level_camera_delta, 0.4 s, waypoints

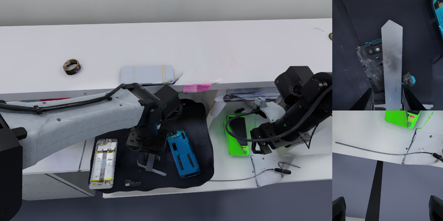R 301 468 201, 0 100 -1, 96 0 27, 82. L -37 531 211, 2 100 -1, 98 -2 -19, 29. Camera 570, 2 83 56, 100 -3 0

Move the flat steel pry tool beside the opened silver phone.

R500500500500500500499 L504507505500498501501
